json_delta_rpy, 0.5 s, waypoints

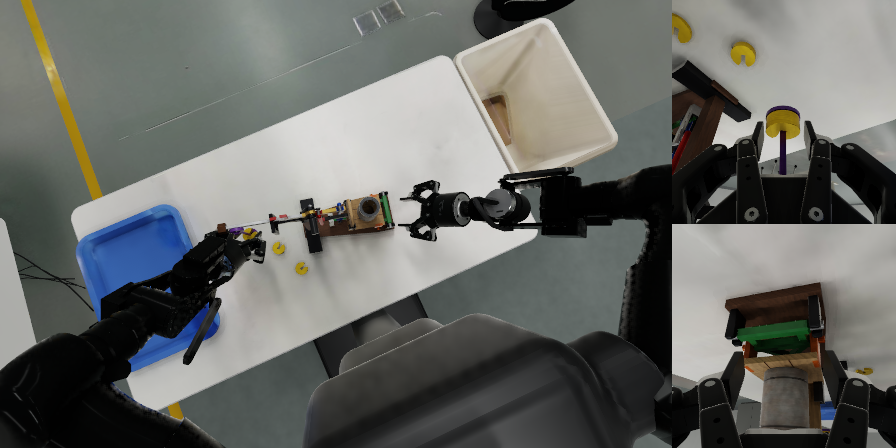R 301 -153 91, 28 54 -80, -91 42 -3, 62. L 374 221 123, 40 -31 -87, 60 80 -1, 45. Camera 235 51 926, 11 -4 -99, -33 -94 0

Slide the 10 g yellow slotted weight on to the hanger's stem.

{"right": {"position": {"x": -0.1, "y": 0.0, "z": -0.1}, "grip": 0.71}, "left": {"position": {"x": -12.2, "y": 9.4, "z": 25.2}, "rotation": {"roll": 0.1, "pitch": 0.1, "yaw": 0.1}}}
